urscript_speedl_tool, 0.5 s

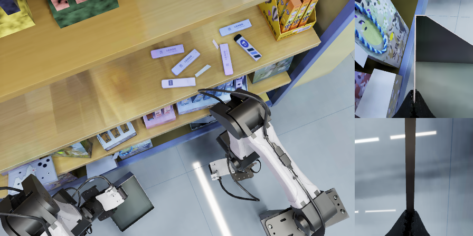R 204 1340 160, 3 100 -4, -26 5 96, 4. L -202 1240 82, 41 73 55, 56 28 -78, 2. Camera 1470, 0 97 25, 100 0 0

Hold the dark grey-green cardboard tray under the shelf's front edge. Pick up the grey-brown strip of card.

speedl(in_tool([0.000, -0.001, -0.002, 0.00, 0.00, 0.00]), a=5) # right
rq_move(255) # right
speedl(in_tool([-0.001, 0.000, 0.001, 0.01, 0.00, 0.01]), a=5) # left
rq_move(255) # left
